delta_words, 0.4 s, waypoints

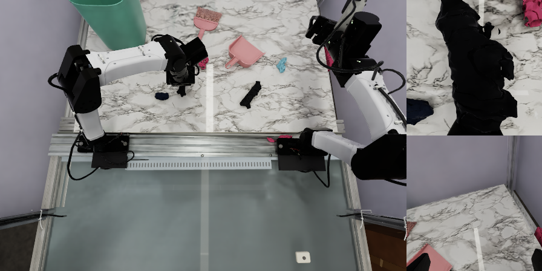R 410 560 519, 4 36 93, 97 22 -12, 94. L -77 730 396, 2 98 21, 100 -2 2, 24. Camera 812, 1 97 23, 100 -1 0

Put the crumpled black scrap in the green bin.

R right 0 tipaway 0 L left 1 up 5 near 4 tipnear 1 cw 1 tipleft 1 close 4
